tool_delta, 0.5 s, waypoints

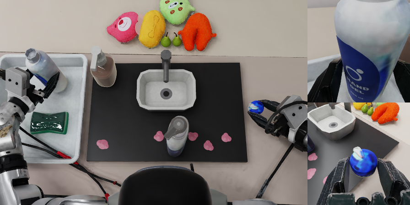R 207 741 243, -66 44 60, 68 1 74, 33. L -299 751 350, 38 26 89, 92 -4 -38, 54. Camera 849, -4 94 33, 100 4 0

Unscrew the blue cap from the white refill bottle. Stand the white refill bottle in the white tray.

R404534520485497507483 L482494506504500502527
